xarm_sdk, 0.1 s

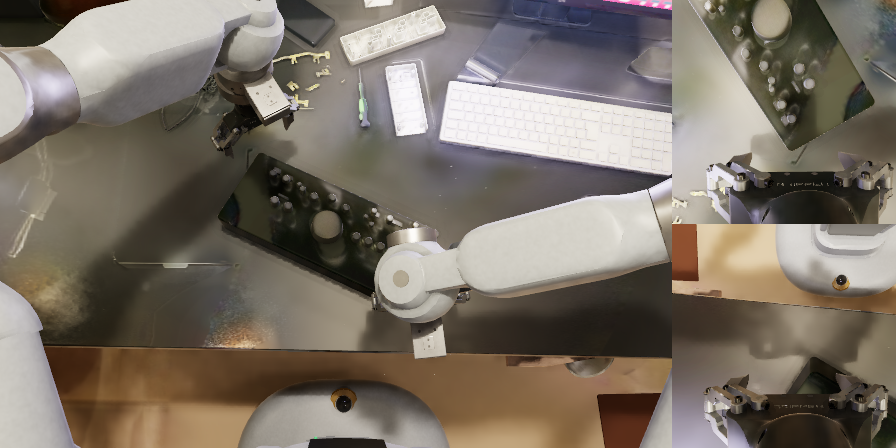R 293 -123 52, 9 -13 -99, -9 99 -14, 102. L 548 146 114, -3 5 -100, -53 84 6, 102. Camera 144 4 962, 29 1 -96, 1 -100 -1
right.set_servo_cartesian([292.8, -123.1, 52.1, -172.1, 4.2, -174.3])
right.set_gripper_position(850)
left.set_servo_cartesian([547.8, 146.2, 113.9, 176.7, -0.2, -147.7])
left.set_gripper_position(850)

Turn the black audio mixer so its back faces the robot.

right.set_servo_cartesian([307.4, -130.7, 55.0, -171.4, 5.5, -174.8])
left.set_servo_cartesian([547.9, 146.2, 113.9, 176.7, -0.3, -147.6])
